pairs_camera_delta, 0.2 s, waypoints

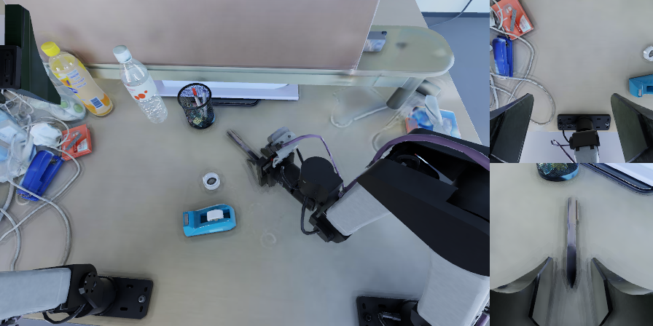R 32 -17 591, -65 -60 48, 75 -60 28, 43. L -330 -103 340, 6 0 100, 100 4 -6, 87. Camera 543, -3 -45 -89

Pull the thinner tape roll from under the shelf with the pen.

R: position x=+0 y=+0 z=+0 grip=-43 | L: position x=+0 y=+0 z=+0
